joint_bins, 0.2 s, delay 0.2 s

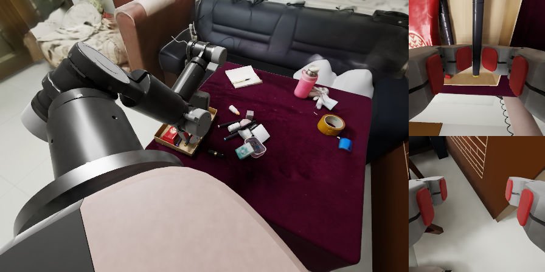R joints -108 91 -112 111 -28 -49 -154, 538 -417 41, 75 -1 -66, -1 -100 1, 106. L joints -124 -85 65 -77 9 121 -7, 275 572 34, -16 -10 -98, 53 -85 0, 11. Torso joints 118. Base. Head 58 52. Camera 42 66 776, 33 52 -79, 85 -53 0

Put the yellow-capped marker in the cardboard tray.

128 128 128 128 128 128 128 255 129 128 128 129 128 127 128 24 128 128 128 128 128 128
